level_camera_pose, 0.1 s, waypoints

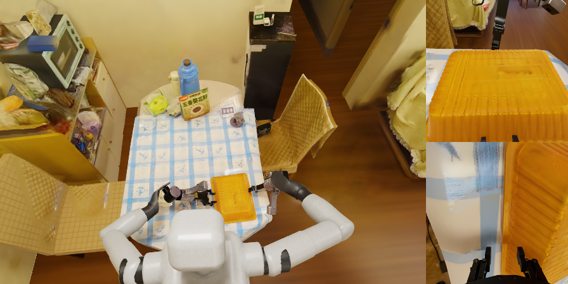R 192 1336 506, -43 89 14, -90 -41 -13, 39. L -34 1350 471, 80 59 13, 16 0 -99, 40. Camera 1373, -2 85 53, 100 3 0
R548834377457589514410459487039 L492837368580559513516500401040

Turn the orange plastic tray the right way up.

R544832375454588512411456486048 L493837367580559511515499401040
